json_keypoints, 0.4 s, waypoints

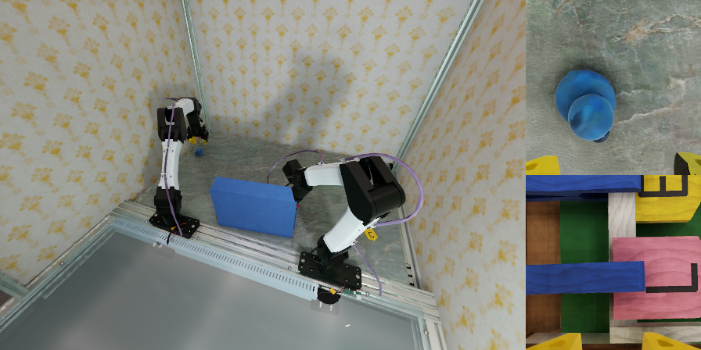R 144 -89 60, -7 45 -89, 99 10 -3, 28. L 479 468 90, 14 5 -99, 26 -97 -1, 51. Camera -395 -209 710, 73 25 -64, 32 -95 0
{"right": {"points": [152.2, -142.5, 167.3, 120.1, -91.1, 61.0, 167.8, -86.3, 59.8]}, "left": {"points": [461.7, 462.8, 208.3, 487.8, 433.8, 89.4, 469.4, 502.6, 89.9]}}

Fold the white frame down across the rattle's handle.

{"right": {"points": [150.4, -142.9, 161.5, 120.0, -90.0, 55.4, 168.2, -84.9, 55.2]}, "left": {"points": [463.0, 465.7, 206.6, 489.4, 436.6, 87.6, 470.2, 506.1, 88.2]}}
